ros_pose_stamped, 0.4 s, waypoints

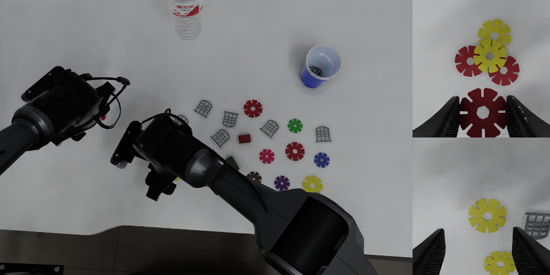R 242 55 52, -2 0 -100, 93 -36 -2, 55. L 326 229 79, 12 20 -97, 79 -62 -3, 39. Camera 104 -22 874, 24 2 -97, 7 -100 0
right_pose: {position: {x: 0.2424, y: 0.0552, z: 0.0523}, orientation: {x: -0.823, y: -0.567, z: 0.008, w: 0.008}}
right_gripper: {position: 0.0550}
left_pose: {position: {x: 0.3260, y: 0.2289, z: 0.0790}, orientation: {x: -0.894, y: -0.433, z: -0.097, w: 0.063}}
left_gripper: {position: 0.0388}

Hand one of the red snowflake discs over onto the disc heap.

right_pose: {position: {x: 0.2470, y: 0.0561, z: 0.0474}, orientation: {x: -0.823, y: -0.567, z: -0.001, w: 0.000}}
right_gripper: {position: 0.0553}
left_pose: {position: {x: 0.3312, y: 0.2325, z: 0.0804}, orientation: {x: -0.894, y: -0.429, z: -0.109, w: 0.066}}
left_gripper: {position: 0.0326}
